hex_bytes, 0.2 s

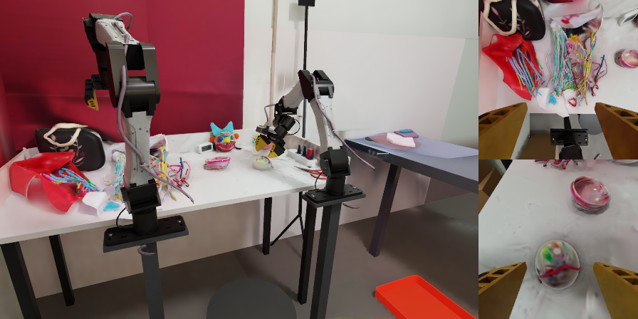R 114 384 1191, -62 71 -33, -48 -1 88, 94. L -388 137 889, -18 88 43, 93 1 36, 94. Camera 452, 0 33 94, 100 -1 0

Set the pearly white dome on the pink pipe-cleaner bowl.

7AC7FC852800800800000800800800800800800000
